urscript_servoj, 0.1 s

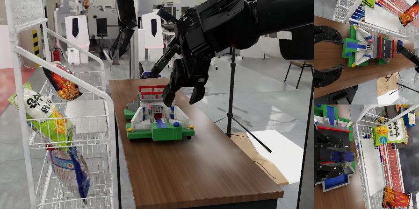R joints -30 -40 45 -126 -103 24 -89, 464 -131 192, 64 -8 -77, -18 -98 -5, 31. L joints -73 62 -89 -100 39 17 -52, 438 151 162, -1 -65 -76, -100 1 0, 56. Camera 698 1046 438, -20 -94 -29, -98 21 0
servoj([-0.5230, -0.7024, 0.7908, -2.1993, -1.8025, 0.4164, -1.5608]) # right
rq_move(170) # right
servoj([-1.2792, 1.0889, -1.5554, -1.7394, 0.6745, 0.2931, -0.9019]) # left
rq_move(98) # left

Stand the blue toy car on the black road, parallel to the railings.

servoj([-0.5412, -0.6573, 0.8291, -2.1830, -1.7837, 0.4424, -1.5553]) # right
rq_move(221) # right
rq_move(99) # left
